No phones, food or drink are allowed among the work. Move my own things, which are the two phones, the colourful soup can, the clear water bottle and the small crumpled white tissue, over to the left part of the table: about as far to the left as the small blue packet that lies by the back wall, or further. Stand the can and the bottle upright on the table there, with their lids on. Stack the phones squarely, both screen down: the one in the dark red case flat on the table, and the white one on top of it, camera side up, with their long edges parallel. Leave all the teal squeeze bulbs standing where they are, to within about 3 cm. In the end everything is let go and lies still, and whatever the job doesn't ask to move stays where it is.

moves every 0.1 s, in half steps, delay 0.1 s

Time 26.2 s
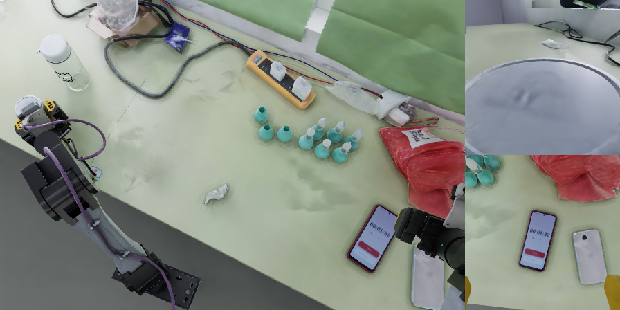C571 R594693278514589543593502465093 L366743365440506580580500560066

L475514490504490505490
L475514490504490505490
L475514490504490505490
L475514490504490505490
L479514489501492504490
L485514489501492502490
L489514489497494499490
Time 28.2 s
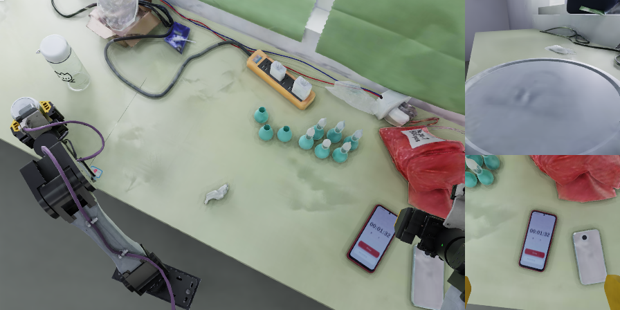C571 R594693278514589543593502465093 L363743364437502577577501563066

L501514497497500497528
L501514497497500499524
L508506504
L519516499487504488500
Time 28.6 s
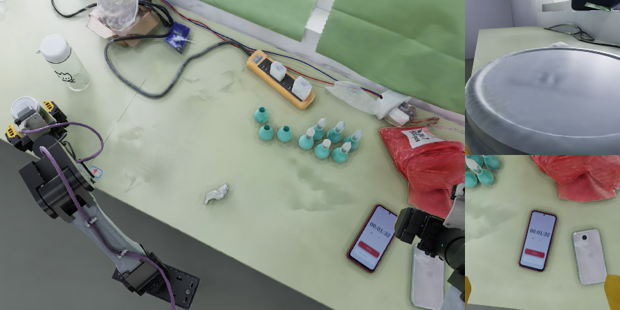C571 R594693278514589543593502465093 L361745363435503576576501565092

L529528491472504476500
L546518470459506464500
L560482454452506458500
L568442447453506460500
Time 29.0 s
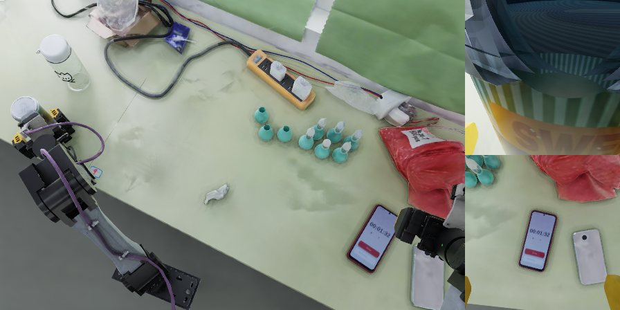C571 R594693278514589543593502465093 L364752359436523573575501566092

L572436441453506460500
L583448437449510461500
L591460434445516461500
L619464441446532475500
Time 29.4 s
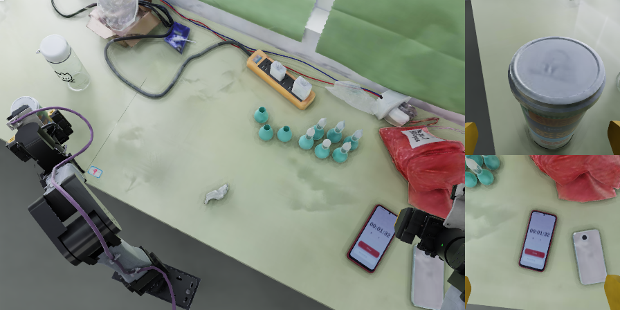C571 R594693278514589543593502465093 L371738351442546567576502565092

L644460446451548488500
L674478446450562497492
L696496448449574500492
L704518441445580497491
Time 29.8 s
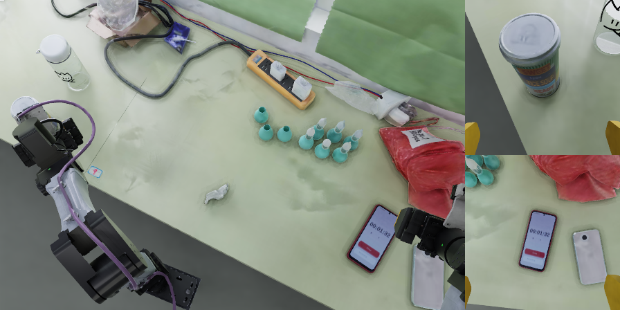C571 R594693278514589543593502465093 L386730342452563562585514552087

L701526431443580496495
L692522431443578496493
L687518428444576498495
L680514427445574497493
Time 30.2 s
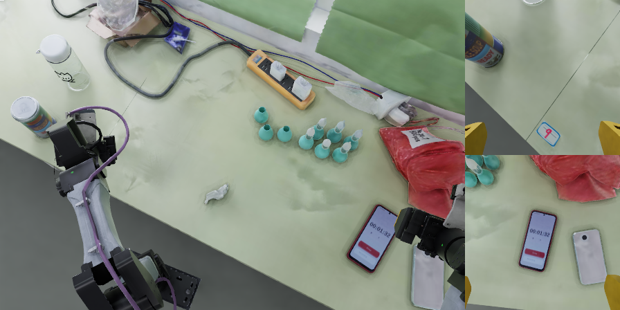C571 R594693278514589543593502465093 L413732335472578556596524513077

L668500424447570501495
L659488428452568503493
L654484427453566505495
L653488424450564504493
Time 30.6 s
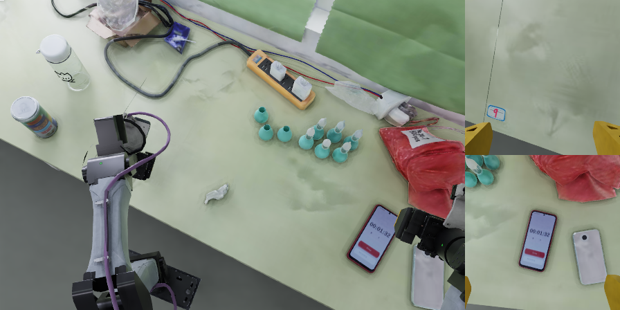C571 R594693278514589543593502465093 L439734328490591541593523471069

L650492421448562504495
L652500422446560503493
L653502419446558503495
L651510429454554502493
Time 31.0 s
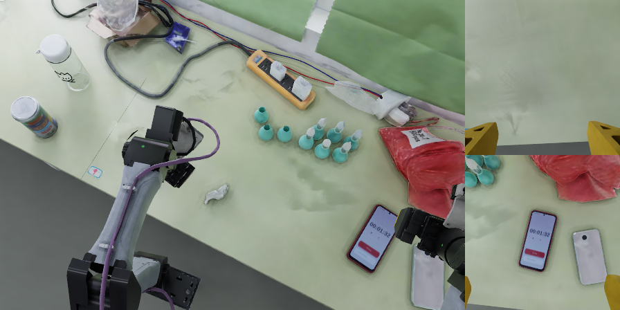C571 R594693278514589543593502465093 L465733323499597523574516435060

L650518438460550500500
L613548447470536499500
L583572458477524496500
L540568457481510494500
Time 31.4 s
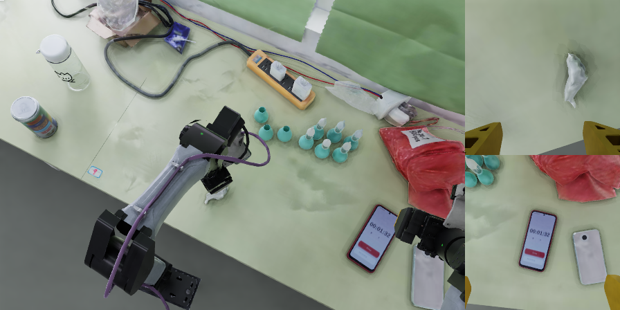C571 R594693278514589543593502465093 L487739318498600508552508415055

L516560456482504496500
L511534462485502495500
L513514467489500493500
L515504471491500493500
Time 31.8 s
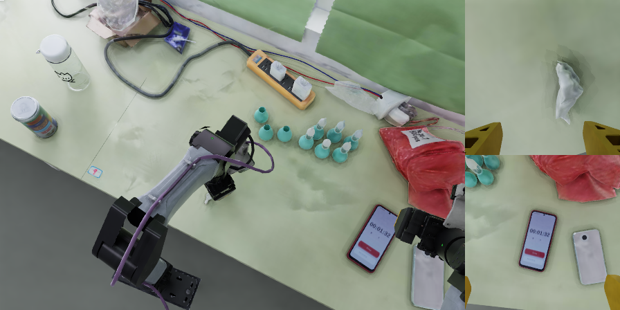C571 R594693278514589543593502465093 L487747316495600504550505414055

L513504467489500493500
L513504465489502493500
L512504463487502494500
L512504463487502494500
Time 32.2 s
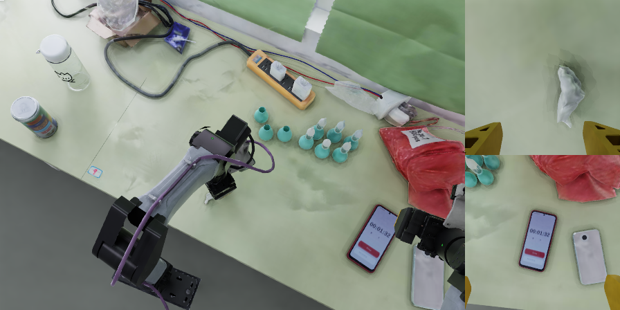C571 R594693278514589543593502465093 L488747317496600505551506414055

L512502463487502494500
L512502463487502494500
L512502463487502494500
L512502463487502494500
L512502463487502494500
L509502467488502496500
L503500473490500497500
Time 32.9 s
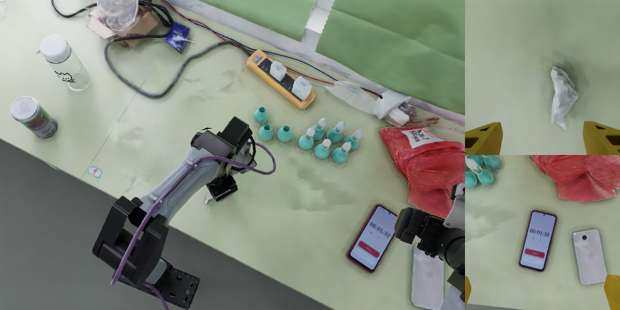C571 R594693278514589543593502465093 L489748315498600503550503414055

L497496482493500498500
L494496485
L494496485
L493496486
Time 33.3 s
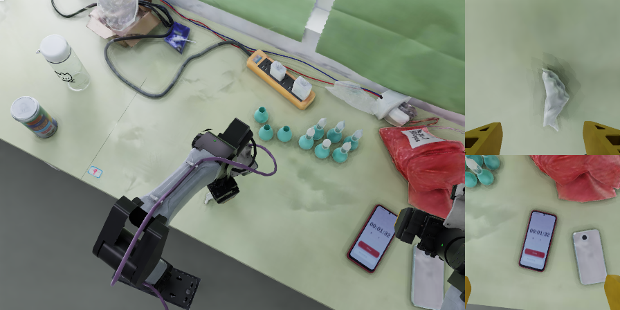C571 R594693278514589543593502465093 L490748314499600501550501413055

L493496486
L493494488
L493494488
L493494488
L493494488
L493494488
L493494488
L494494489
L495494491
L496494495
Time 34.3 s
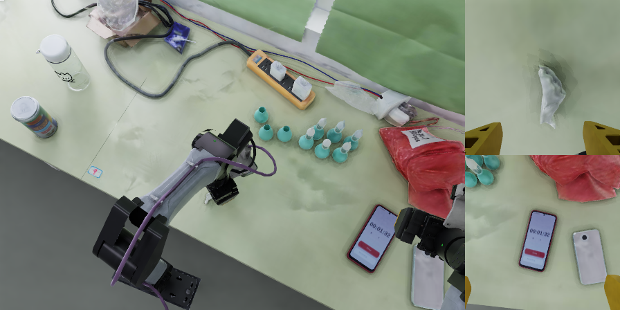C571 R594693278514589543593502465093 L490749313499600499550500413055

L499494496
L499494498
L499494498
L503508501505500496500
L506520504509502495500
L508542505511502494500
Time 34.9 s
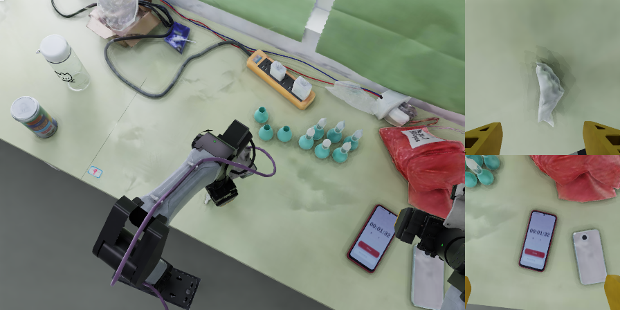C571 R594693278514589543593502465093 L489750311498600497550499413055

L514552514514502491500
L515552518512502491500
L515550518511502494500
L515538518509502495500
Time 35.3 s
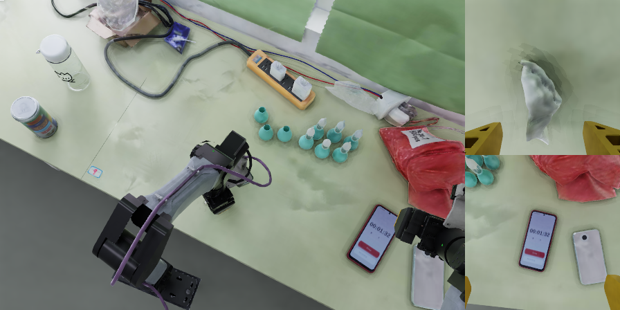C571 R594693278514589543593502465093 L487758309498600497550499413055

L511534513506502498500
L509524514
L509516514504500499500
L509512514504500499495
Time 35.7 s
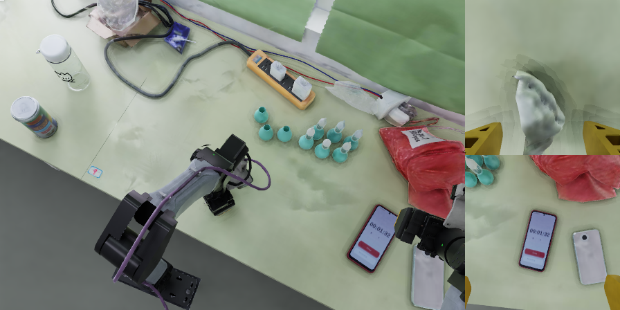C571 R594693278514589543593502465093 L488761309498600498550499413055

L509512512502500499495
L509510512504500499495
L509510512504500499495
L509508512504500499495
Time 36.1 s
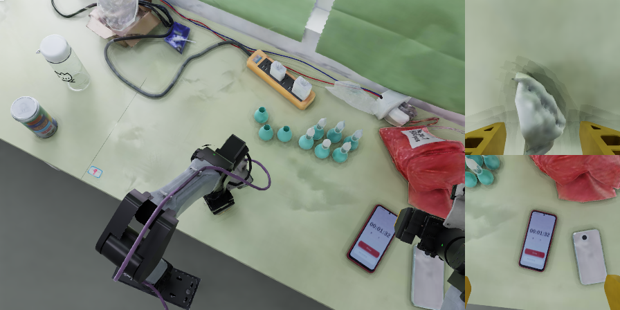C571 R594693278514589543593502465093 L488762309498600498550499413049

L509508512504500499495
L509508512504500499495
L509508512504500499495
L509508512504500499495
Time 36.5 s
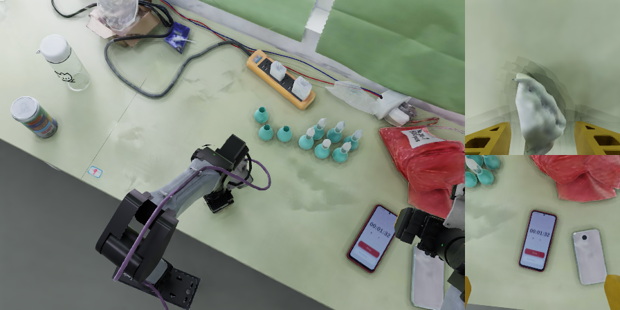C571 R594693278514589543593502465093 L488762309498600498550499413042

L509508512504500499495
L508508510504502499495
L505506509502502499495
L502502506502500499495
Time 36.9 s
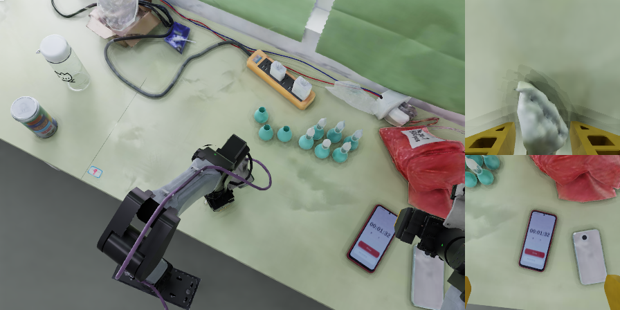C571 R594693278514589543593502465093 L488763310499600499550499413035

L501500504502500499495
L501500504502500499495
L501500504500500500495
L499500503500500500495
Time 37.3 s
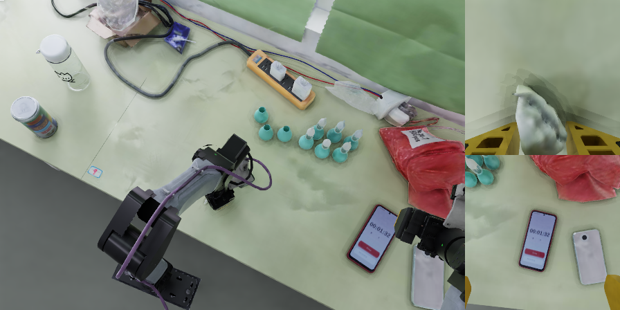C571 R594693278514589543593502465093 L489763310499600499549500413028

L499500503500500500495
L499500503500500500495
L501500502500500500495
L499500503500500500495
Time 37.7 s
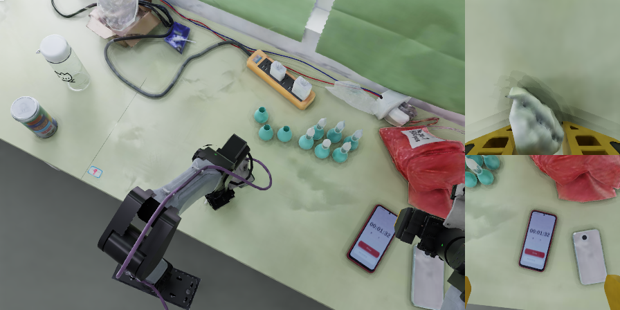C571 R594693278514589543593502465093 L489763310499600499549500413023

L499500503500500500495
L493484492495500504495
L484468480490500508508
L472428487491494505500
